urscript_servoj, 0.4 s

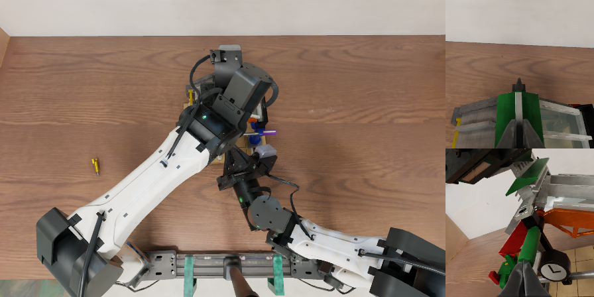R joints 64 83 21 62 39 31, 271 14 207, 93 37 0, 32 -79 -53, 0. L joints -44 95 84 -29 -36 -29, 412 25 269, 85 4 -52, 6 -100 2, 5. Camera 62 32 784, 33 -1 -94, 0 -100 0
servoj([1.1129, 1.4502, 0.3654, 1.0889, 0.6862, 0.5466]) # right
rq_move(255) # right
servoj([-0.7678, 1.6598, 1.4624, -0.5068, -0.6359, -0.5024]) # left
rq_move(241) # left

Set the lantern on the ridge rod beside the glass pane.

servoj([-0.7528, 1.6604, 1.4684, -0.5014, -0.6165, -0.4920]) # left
rq_move(255) # left
